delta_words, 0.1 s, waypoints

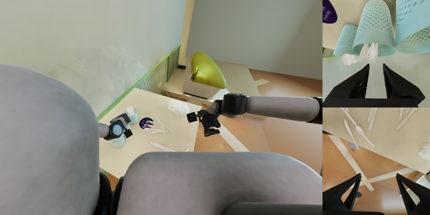R 235 452 282, -1 100 -2, -1 2 100, 90. L -280 534 388, -47 66 59, -77 3 -64, 34. Base. Camera 682, 1 72 69, 100 -1 0

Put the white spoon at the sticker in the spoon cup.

L right 5 up 2 near 3 tipnear 1 tipright 1 open 1 B500500500
